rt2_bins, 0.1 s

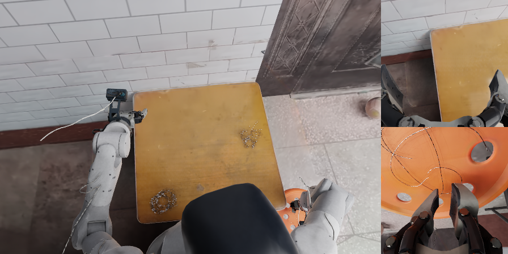R 193 -493 -225, -1 0 -100, 20 98 0, 15. L 560 251 358, 81 -11 -58, -14 -99 0, 126. Camera 45 56 1300, 40 -3 -91, -10 -99 -2

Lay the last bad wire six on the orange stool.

0 128 128 144 128 128 129 184 128 128 128 128 128 128 0
